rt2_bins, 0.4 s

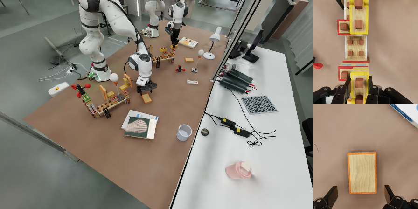R 498 -563 60, 0 0 -100, -62 -79 0, 85. L 465 71 185, -1 1 -100, -78 63 1, 32. Camera 865 -1173 860, -23 55 -80, 89 46 6

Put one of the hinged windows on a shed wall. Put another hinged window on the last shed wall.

0 128 128 128 128 128 128 11 127 130 127 128 128 128 255
